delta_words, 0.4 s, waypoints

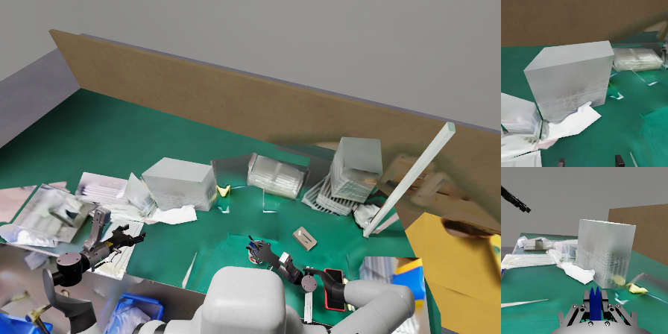R 18 1046 427, -82 -12 56, 58 -11 81, 15. L -424 933 431, 34 58 74, 92 -3 -40, 71. Camera 1217, 1 78 62, 100 -1 0

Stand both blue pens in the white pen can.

R right 7 down 32 near 1 tipaway 0 close 15
